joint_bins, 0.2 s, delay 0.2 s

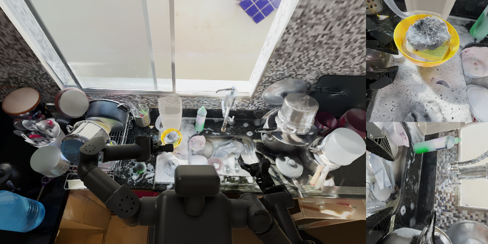R joints 47 -38 -22 -129 -41 11 3, 402 -353 245, 92 20 -35, 21 -98 -1, 95. L joints -88 54 -115 -121 43 51 4, 467 183 143, 49 -17 -86, -87 -11 -48, 27. Camera -119 48 1413, 53 -1 -85, 2 -100 2

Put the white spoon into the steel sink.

128 128 128 128 128 128 128 254 129 126 127 134 125 124 126 74
